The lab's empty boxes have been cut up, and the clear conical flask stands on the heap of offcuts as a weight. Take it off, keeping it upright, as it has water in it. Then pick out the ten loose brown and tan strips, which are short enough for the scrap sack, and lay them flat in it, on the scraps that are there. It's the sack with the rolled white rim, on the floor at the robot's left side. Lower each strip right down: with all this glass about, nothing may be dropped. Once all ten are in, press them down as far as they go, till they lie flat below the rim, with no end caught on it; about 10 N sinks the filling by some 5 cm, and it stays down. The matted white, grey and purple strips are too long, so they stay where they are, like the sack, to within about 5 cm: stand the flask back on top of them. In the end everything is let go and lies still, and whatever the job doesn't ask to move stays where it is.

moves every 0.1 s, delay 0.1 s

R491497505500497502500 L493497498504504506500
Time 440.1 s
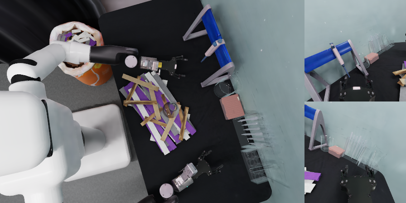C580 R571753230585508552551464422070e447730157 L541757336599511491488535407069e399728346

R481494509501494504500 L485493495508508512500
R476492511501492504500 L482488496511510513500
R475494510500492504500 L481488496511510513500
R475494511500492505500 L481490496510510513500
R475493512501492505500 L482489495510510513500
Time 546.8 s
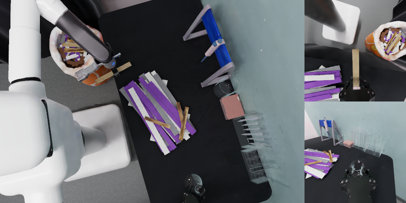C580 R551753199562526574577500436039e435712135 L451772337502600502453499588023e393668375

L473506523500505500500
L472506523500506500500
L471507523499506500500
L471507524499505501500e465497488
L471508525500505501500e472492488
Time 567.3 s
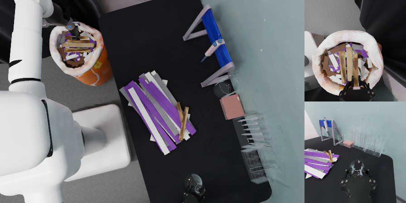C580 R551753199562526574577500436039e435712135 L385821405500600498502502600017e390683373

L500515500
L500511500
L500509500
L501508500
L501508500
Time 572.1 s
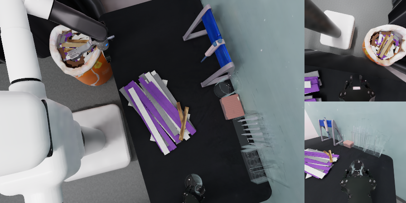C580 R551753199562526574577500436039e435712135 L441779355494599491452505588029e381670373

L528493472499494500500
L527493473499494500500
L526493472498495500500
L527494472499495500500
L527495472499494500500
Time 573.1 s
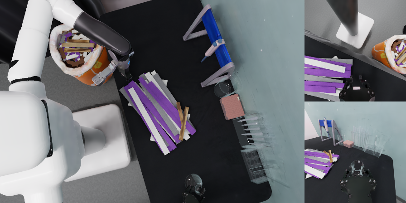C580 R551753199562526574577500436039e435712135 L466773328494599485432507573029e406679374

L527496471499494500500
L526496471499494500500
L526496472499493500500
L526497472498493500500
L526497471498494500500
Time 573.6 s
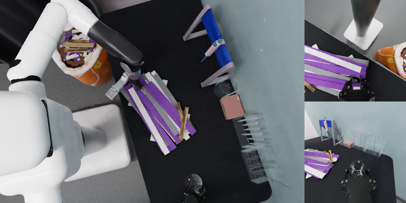C580 R551753199562526574577500436039e435712135 L479772314495598482423508563029e421684370

L526497471499494500500e532497486
L526497471499494500500e533493485
L526498474499494500500
L526499473499494500500
L525499472499494500500
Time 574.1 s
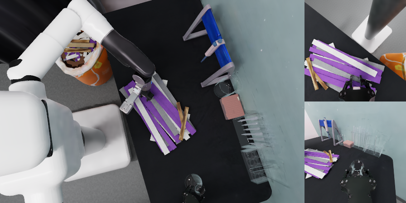C580 R551753199562526574577500436039e435712135 L492771300497598479415509552029e435684363

L525499470498494500500e528496480
L525500471498493500500e527494479
L526500474500493499500
L525500473499494500500
L525501471499494500500
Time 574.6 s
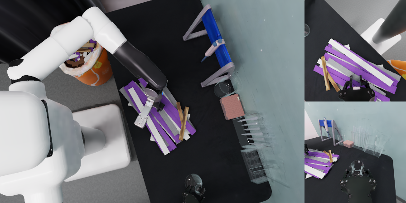C580 R551753199562526574577500436039e435712135 L504770286500597476409510541029e448684353

L525502471499493500500
L523503470498493500500e521499473
L524503470498493500500e520498472
L525503474500494499500
L525503472499495500500
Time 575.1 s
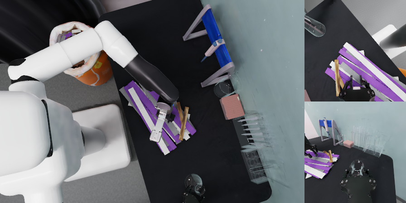C580 R551753199562526574577500436039e435712135 L517771273503596473405511529029e458686340

L524504471499495500500
L523505472499496500500
L514504482
L511504485
L512505486
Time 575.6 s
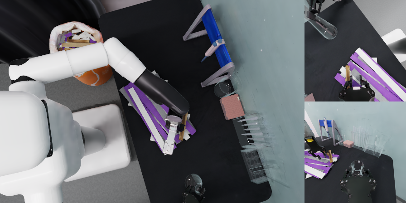C580 R551753199562526574577500436039e435712135 L528773261505596473403512522029e464688325

L511505484
L509504488
L507504491
L506503492
L505503493e503496487
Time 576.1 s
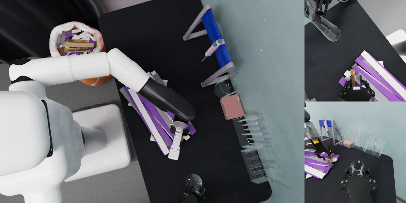C580 R551753199562526574577500436039e435712135 L533775256505596472403512522029e466689316

L504503494e503496488
L505502497
L505501496
L504501495
L501502497
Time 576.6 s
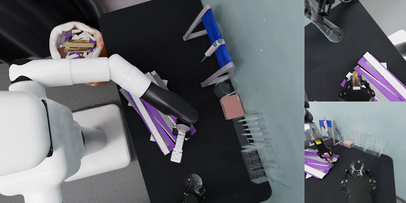C580 R551753199562526574577500436039e435712135 L535775253505596472403512522029e467688311

L499502499
hold
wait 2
L500506499
L501510499500500501500
L501511499
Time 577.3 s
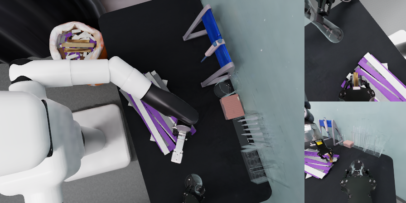C580 R551753199562526574577500436039e435712135 L536777253505596472403511522029e467689309

L502509499
L501506500
L500505499
L500506499
L500506498
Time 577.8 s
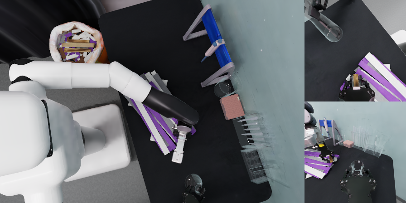C580 R551753199562526574577500436039e435712135 L536780252504596472403510522029e467691305

L500505498
L501504499
L501502500501500500495
L500501500501500500495
L500501499500500501495
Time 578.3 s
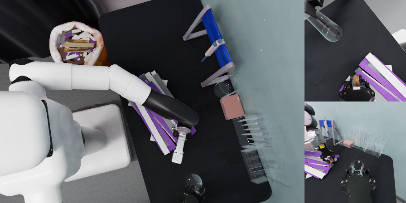C580 R551753199562526574577500436039e435712135 L536782252504596473403511522026e467692303

L500500499500500501495
L500500498500500501495
L500500499500500500495
L500500499500500501495
L500500500500500501495
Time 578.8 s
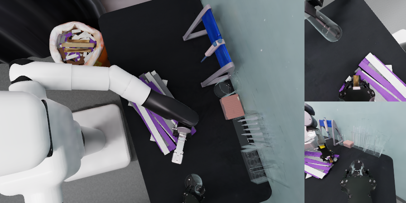C580 R551753199562526574577500436039e435712135 L536782252504596473403510522019e466694303

L500500500500500500495
L501501500500500500495
L501500501500500500508
hold
hold
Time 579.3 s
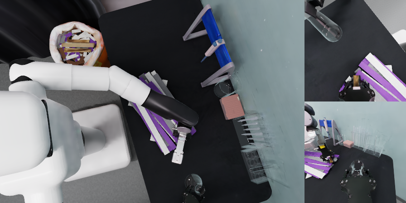C580 R551753199562526574577500436039e435712135 L536782252504596472403510522019e466694303

hold
hold
L488483511
L476467521
L473469529500503499500
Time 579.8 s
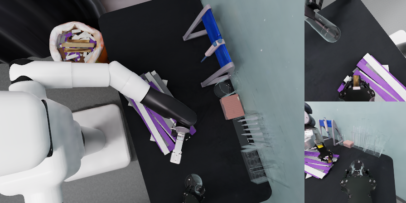C580 R551753199562526574577500436039e435712135 L532779253503596473403509522019e465694309

L474480527500506499500
L473488524500507500500
L473490526500507500500
L473492526500507499500e487483536
L473494526500507499500e487480534
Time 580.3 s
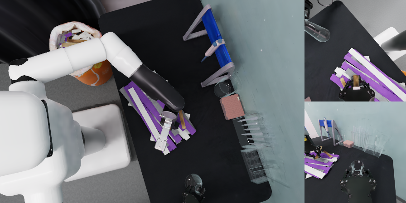C580 R551753199562526574577500436039e435712135 L519771265501596471406510531019e460689334

L473494528501508499500
L472495527500508500500
L473496526500507500500
L473497526500507500500
L472497526500507499500
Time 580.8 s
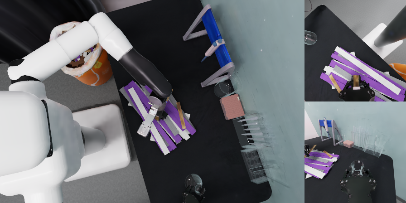C580 R551753199562526574577500436039e435712135 L505768277497596471411511544019e452682349

L472497526501507499500e480483524
L471498526501507500500e480482522
L472498526500507500500
L473499527500507500500
L472499526500507500500
